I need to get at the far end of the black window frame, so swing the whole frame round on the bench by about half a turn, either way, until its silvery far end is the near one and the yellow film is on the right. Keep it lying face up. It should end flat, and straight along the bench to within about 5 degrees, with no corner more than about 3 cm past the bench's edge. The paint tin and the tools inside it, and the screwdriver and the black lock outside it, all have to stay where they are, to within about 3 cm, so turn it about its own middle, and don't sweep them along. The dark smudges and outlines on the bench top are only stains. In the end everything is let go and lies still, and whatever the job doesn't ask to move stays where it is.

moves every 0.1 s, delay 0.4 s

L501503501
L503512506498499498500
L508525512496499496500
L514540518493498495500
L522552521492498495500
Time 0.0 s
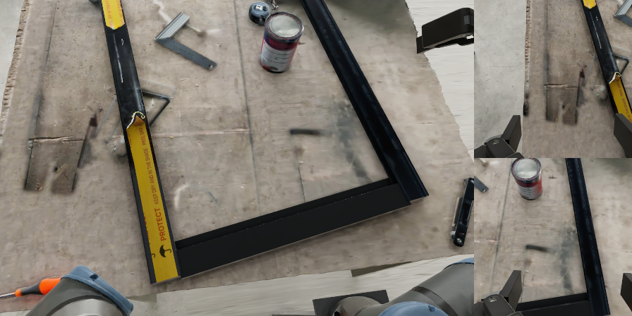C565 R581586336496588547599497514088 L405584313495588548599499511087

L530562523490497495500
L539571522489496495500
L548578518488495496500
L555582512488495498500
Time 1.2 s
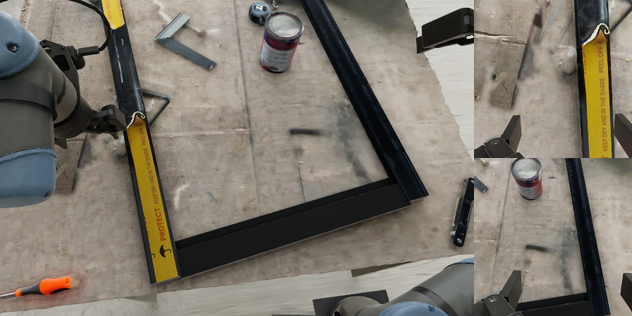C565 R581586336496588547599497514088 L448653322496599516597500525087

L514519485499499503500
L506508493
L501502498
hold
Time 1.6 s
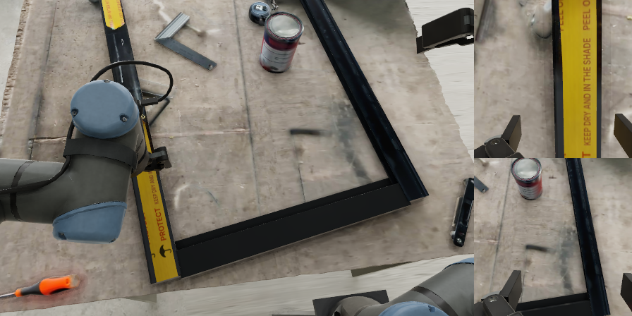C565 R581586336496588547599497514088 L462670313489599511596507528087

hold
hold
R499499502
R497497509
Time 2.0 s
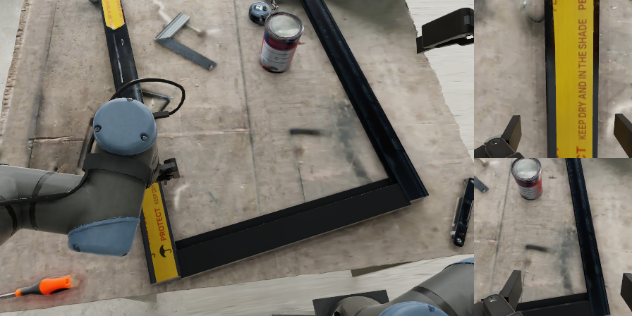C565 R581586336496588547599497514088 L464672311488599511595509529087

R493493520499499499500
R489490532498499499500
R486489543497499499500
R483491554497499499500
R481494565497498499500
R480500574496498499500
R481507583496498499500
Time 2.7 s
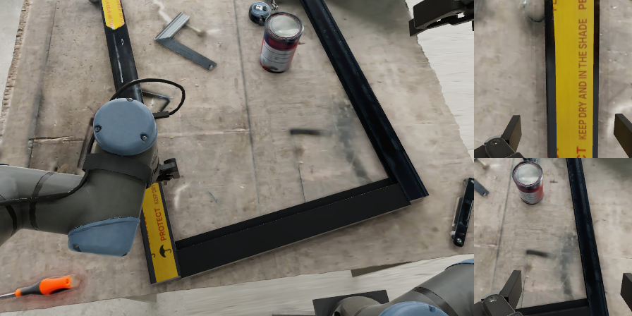C565 R578583346496589545599496515088 L464672311488599511595509529087

R482516591495497499500
R484527597495497499500
R487539600495497499500
R490551601495498499500
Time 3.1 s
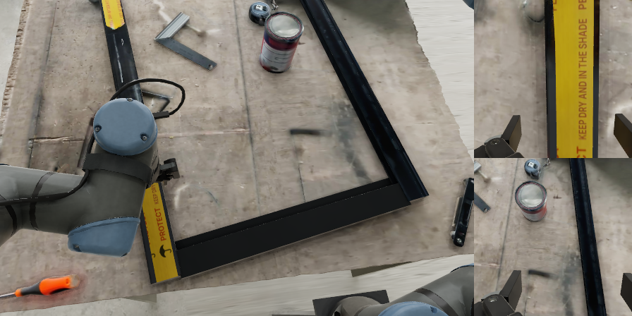C565 R571583372497591540598496517088 L464672311488599511595509529087

R495562599495498500500
R499572596495498500500
R504582589495497500500
R507587581496497500500
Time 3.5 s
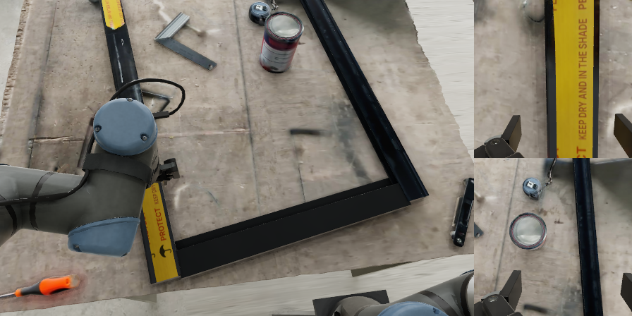C565 R566595408497594534598496521088 L464672311488599511595509529087

R511591572496497500500
R513590562496498500500
R515588552496498501500
R515582542497499501500
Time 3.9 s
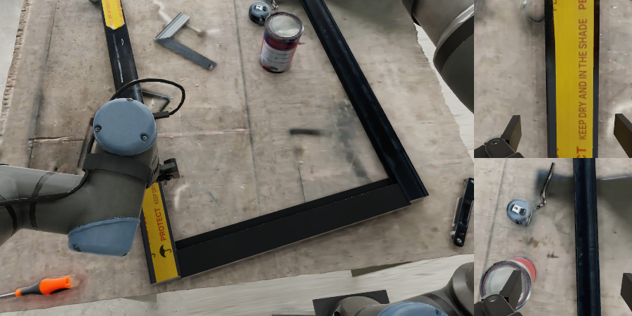C565 R566624441496596528597497525088 L464672311488599511595509529087

R514573533498499501500
R512560524498499500500
R510544516
R506528509
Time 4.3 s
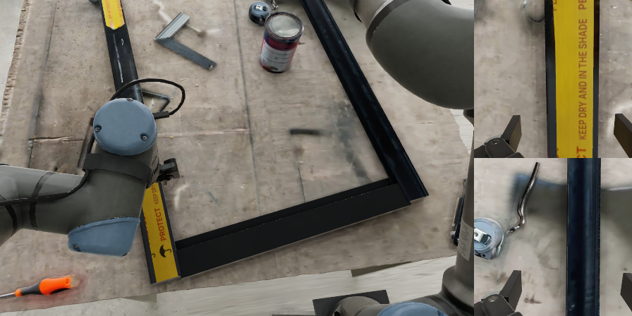C565 R571657462494597524596499527088 L464672311488599511595509529087

R503512504
R501503502
hold
hold
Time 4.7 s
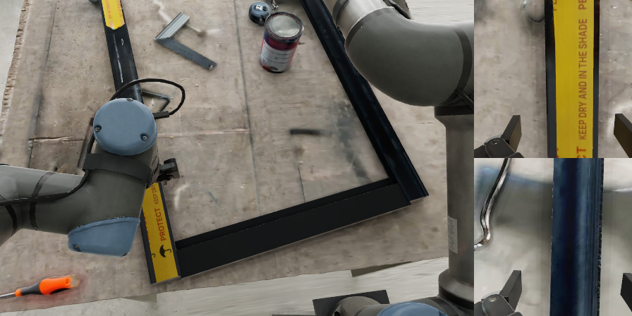C565 R575675468494597522596500528088 L464672311488599511595509529087

hold
hold
R503504501499500501500 L500502500
R506507501 L501504500
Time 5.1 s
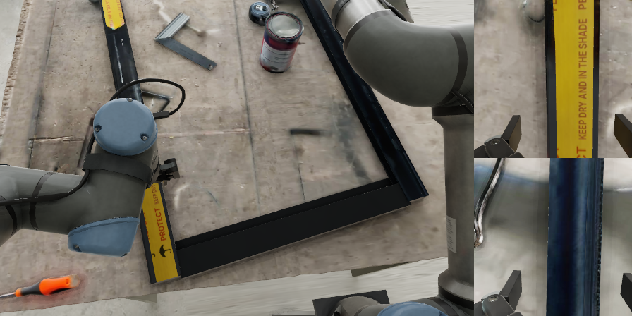C565 R575675469494597522596500528088 L464672311488599511595509529087

R505512501 L501510500
R502515501 L500514500
R500518500 L500516500
R500518499 L500516500
R500517499 L500516500
R500518499 L500516500
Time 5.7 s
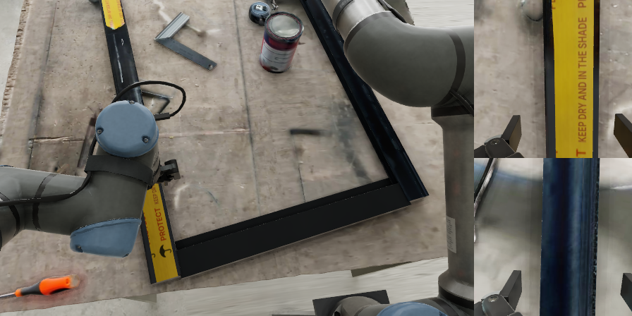C565 R577679469493597521596501528088 L464675311488599511595509529087

R500517500 L500515500
R500511499 L500509500
R500505499 L500503500
R500501499500500500460 L499499500
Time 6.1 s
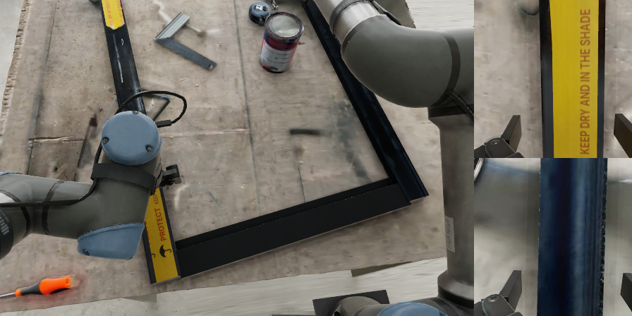C565 R577685469493597521596501528088 L464681311488599511595509529087

R500499500500500500460
R500498500500500500460 L498499500
R500497500500500500460
R500495500500500500460 L498500500
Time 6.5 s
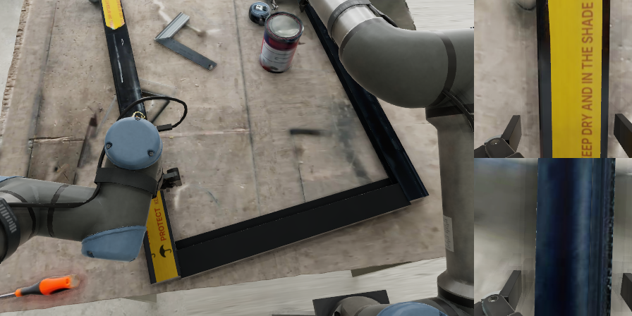C565 R577688469493598521596501528087 L464684311488599511595509529087

R500495500500500500460 L498500500
R500490500500500500460 L498499500
R500485501 L498499500
R500486501 L497499500
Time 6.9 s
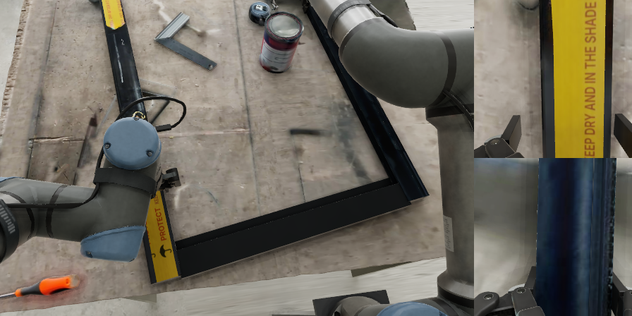C565 R577687469493598520596501528059 L463683311488599511595509529087

R500488501 L494500500
R502492498502502500490 L490499503500502500500
R504493495501503500490 L487499506500503500500
R505494493501504500490 L485499508500504500500
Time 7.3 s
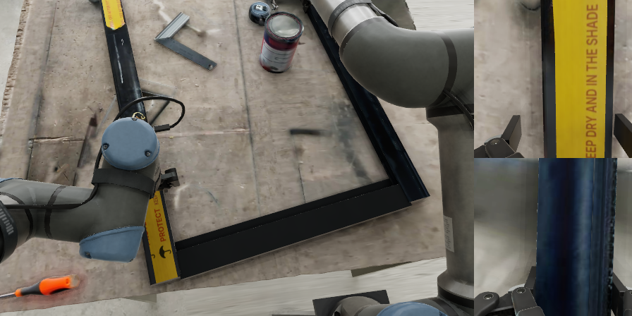C565 R577686468493598519596501528059 L462684311488599511595509529087

R506494494501504500490 L485499508500503500500
R506494493501504500490 L485500507500503500500
R506493494501504500490 L485500507500503500500
R506493493501504500490 L485500508500504500500
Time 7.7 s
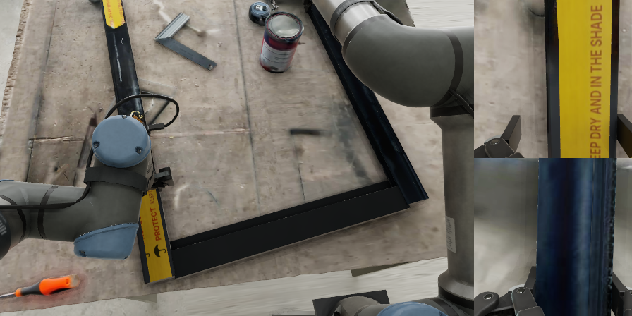C565 R578685466494598520597501525059 L458683312488599511596509526087

R506494494501504500490 L485500507500504500500
R506494493501504500490 L486500508500504500500
R506494494501504500490 L486500509500503500500
R506493493501504500490 L486500509500503500500
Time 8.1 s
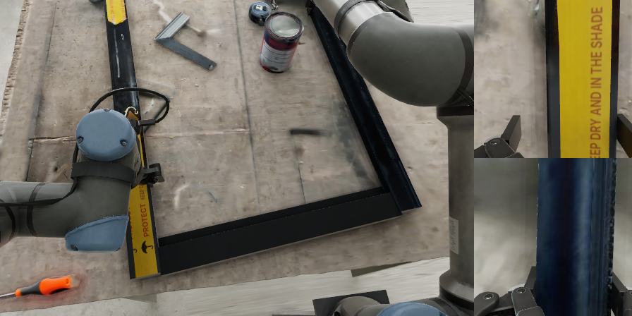C565 R579685463495598520598501521059 L453683315489599511597509521087

R505494493501504500490 L485499510500503500500
R505494492501504500490 L485499509500504500500
R505494493501504500490 L485499510500504500500
R505494493501504499490 L486500509501504500500
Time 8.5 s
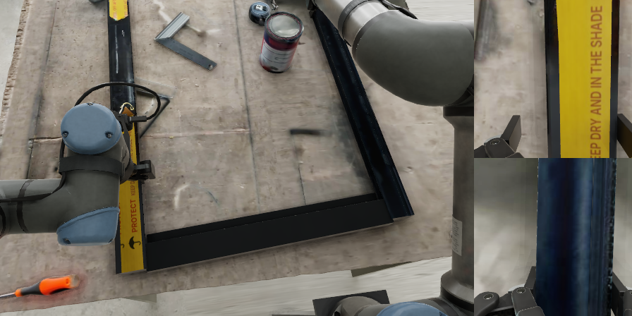C565 R581685460496598520599501516059 L448684318489599512598509517087

R506494493501504499490 L486499510501503500500
R505494493501504499490 L486500509500503500500
R504494493501504500490 L486500510500503500500
R504494493501504500490 L486500510500504500500
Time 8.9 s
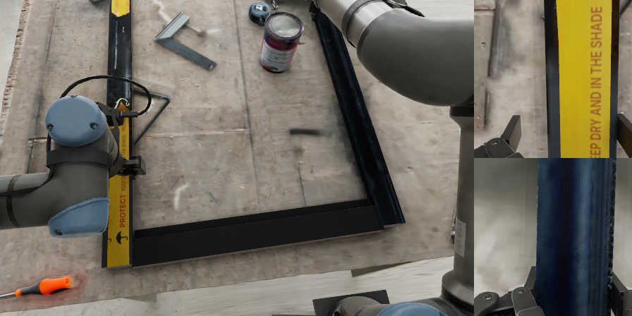C565 R582685457497598520599501511059 L443683321490599512599509512087

R504494492500504500490 L486499511500504500500
R504494492500504500490 L486499511500504500500
R505494492500504500490 L487499511500503500500
R505495492500504500490 L487500511500503500500
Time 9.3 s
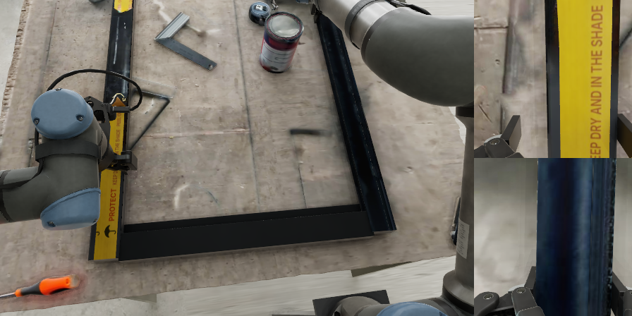C565 R584685454498598520600500507059 L438684324490599513599509508087

R505495493500503500490 L487499511500503500500
R504495492500503500490 L486500510500504500500
R504495492501504500490 L487499511500504500500
R504494492501504500490 L486499512500504500500
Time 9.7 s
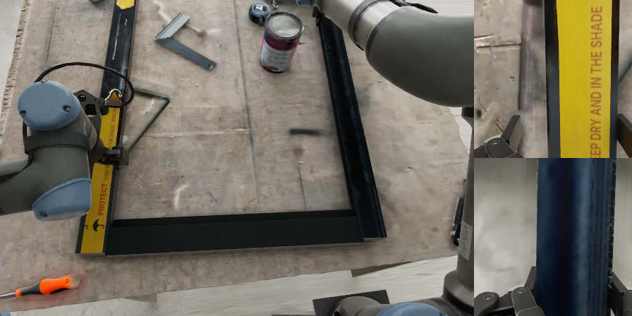C565 R585685450499598519600501502059 L434683328491599514600508503087

R504494492501504500490 L487499512500503500500
R503494492500504500490 L487500511500503500500
R503495492500504500490 L487500512500503500500
R503495492500504500490 L487500512500504500500
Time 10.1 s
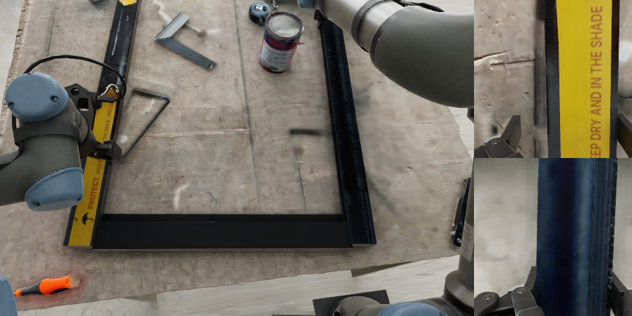C565 R586685447500598519600501497059 L429683332492599514600508498087

R503495492500504500490 L488500511500504500500
R503495492500504500490 L488499511500503500500
R502495492500504499490 L488499512500503500500
R502495491500503500490 L488499513500503500500
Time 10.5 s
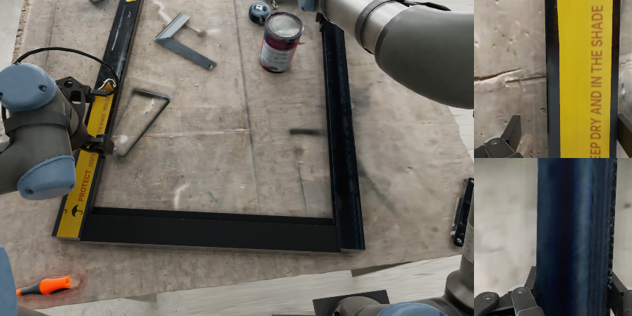C565 R587685444500598517600501493059 L425684336493599514599508494087

R502495491500503500490 L488500513501504500500
R502495491500504500490 L488499513501504500500
R502495492501504500490 L487499513500504501500
R502495492501504500490 L487499513500503501500
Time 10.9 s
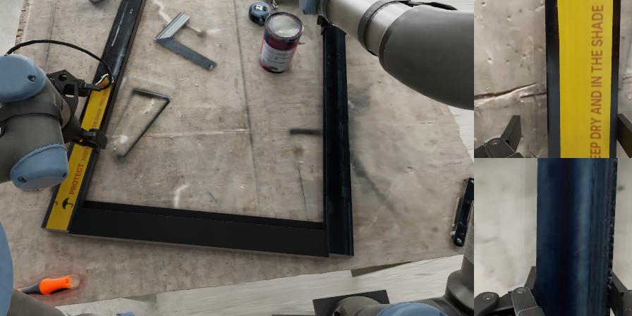C565 R588684440502599516599500488059 L421684340493599514599508489087

R502495492500503500490 L488500512500503500500
R502495492500504500490 L488500513500503500500
R501495492500504500490 L489499513500504500500
R501496491500504500490 L489499513500504500500
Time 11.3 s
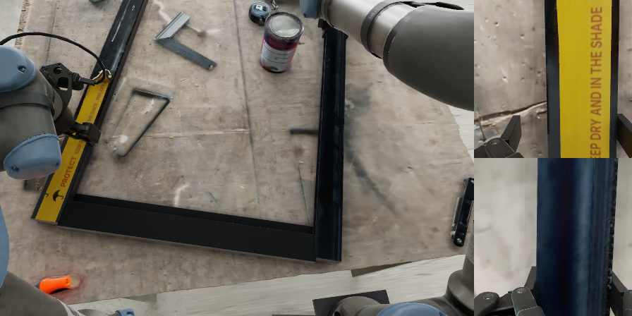C565 R588684436502599516599501484059 L417684344494599515598509484087

R501495491500504500490 L489499513500504500500
R501495491500504500490 L489500514500503500500
R501496491500504500490 L489500514500503500500
R500496492500504500490 L489500513500503500500
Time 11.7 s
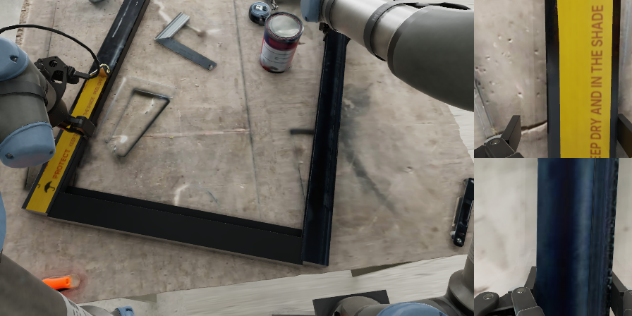C565 R589684433502599514598501479059 L413683349495599515598508480087

R501496492500503500490 L489499513500504500500
R500495492501503500490 L489499513500504500500
R500495491501503500490 L489499514500504500500
R500495490500504500490 L489499515500503501500
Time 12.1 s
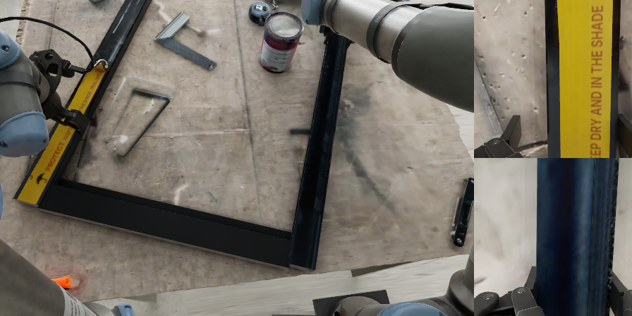C565 R589684429503599513597501474059 L409684354496599515597508476087

R500496491500504500490 L490500515500503500500
R500496490500504500490 L490500514500503500500
R500496491500504500490 L490500514500504500500
R500496491500504500490 L490499514500504500500
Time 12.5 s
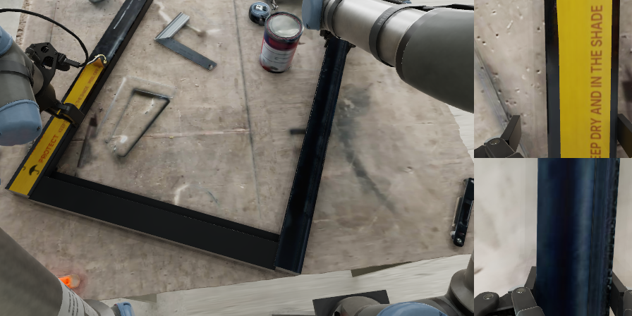C565 R589684426503599513595501470059 L406683358496599515595508471087

R500496491500504500490 L490499514500504500500
R500496490500504500490 L491499514500503500500
R499496491500504500490 L491500515500503500500
R499497491500504500490 L491500515500503500500
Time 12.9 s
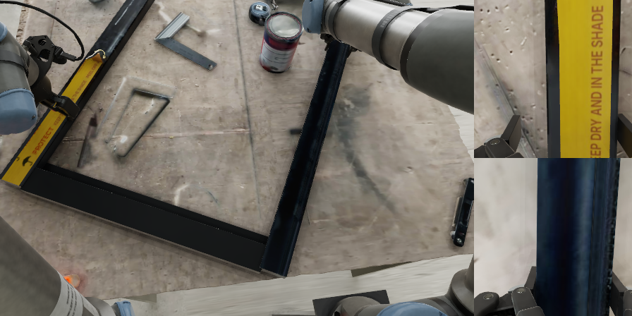C565 R588684422504599511594500466059 L403684363497599516594508466087

R499497491500503500490 L491500515501504500500
R499497491500503500490 L492499515501504500500
R499497491500504500490 L491499515500504500500
R499497490500504500490 L491499515500503500500
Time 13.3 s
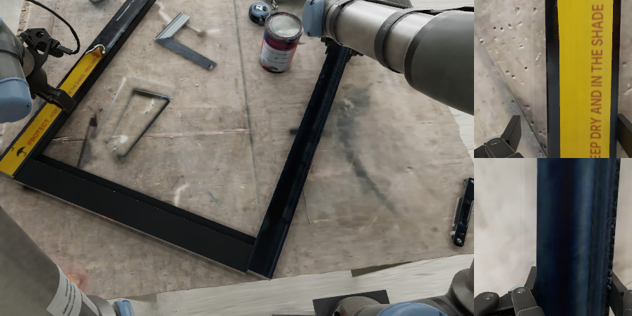C565 R588684418504599510592500461059 L400684369498599515592508462087

R499497491500504500490 L491499514500503501500
R499497491501503500490 L492500515500503500500
R498497491501504500490 L492499516500504500500
R498497490500504500490 L493499516500504500500
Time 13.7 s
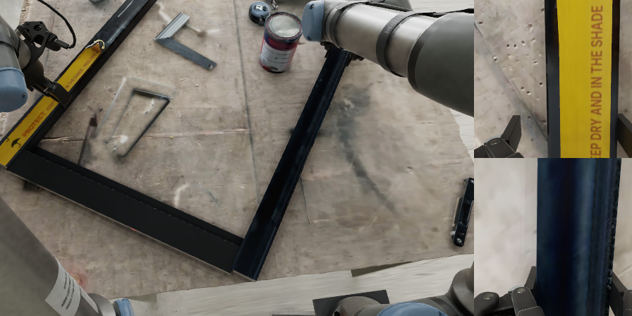C565 R588684415504600509590500457059 L397684374499599516590508458087

R498497491500504500490 L492499515500504501500
R498497491500504501490 L493500515500503500500
R498497491500504501490 L493500516500504500500
R498497491500504500490 L493499516500504500500
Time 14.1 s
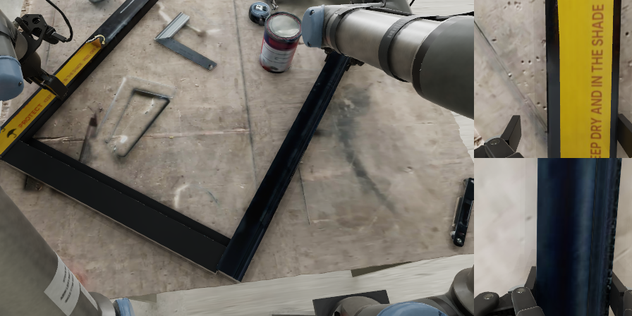C565 R587684411504600509588500453059 L395683379499599516588508454087

R498497491500503500490 L493500515500504500500
R498497491500503500490 L494500515500503500500
R497498491500503500490 L494500516500503500500
R497498491500504500490 L493499517500503500500
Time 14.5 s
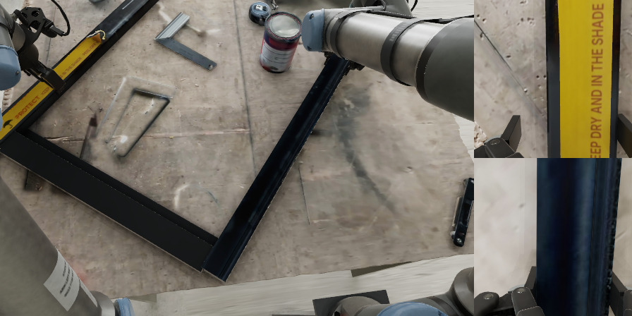C565 R586684407504600507586500448059 L392684385500599516586508449087

R497498491500504500490 L494499517501504500500
R498497491500504500490 L495499516501504500500
R497497490500504501490 L495499516500504501500
R497497490500504501490 L495500516500504500500
